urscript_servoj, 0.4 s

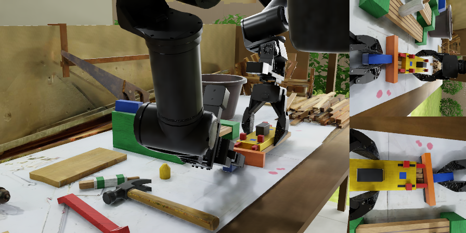R joints -70 -37 114 -128 -69 58 -19, 180 -56 21, -1 25 -97, 100 0 -1, 70. L joints -34 65 -106 -89 25 -36 -10, 183 119 17, 11 -88 -46, -99 -12 -1, 24. Camera -233 945 351, 56 -79 -23, -81 -58 0
servoj([-1.2232, -0.6439, 1.9841, -2.2323, -1.2070, 1.0042, -0.3302]) # right
rq_move(61) # right
servoj([-0.5969, 1.1373, -1.8450, -1.5597, 0.4411, -0.6352, -0.1763]) # left
rq_move(189) # left

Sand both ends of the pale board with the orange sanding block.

servoj([-1.3312, -0.6501, 2.0231, -2.3084, -1.0988, 1.0197, -0.1733]) # right
rq_move(104) # right
servoj([-0.6035, 1.1569, -1.8454, -1.5288, 0.4456, -0.6715, -0.2230]) # left
rq_move(232) # left
